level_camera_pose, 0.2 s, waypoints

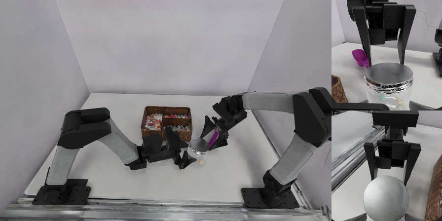R 184 572 437, -81 45 -38, -42 -1 91, 64. L 113 611 412, 95 11 30, 30 1 -95, 70. Camera 678, 0 66 75, 100 -1 0
R546643359419545462458499591064 L528653353595511530530501405070

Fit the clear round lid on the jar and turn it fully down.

R545642360420547463456496590054 L528653353595511530530501405056
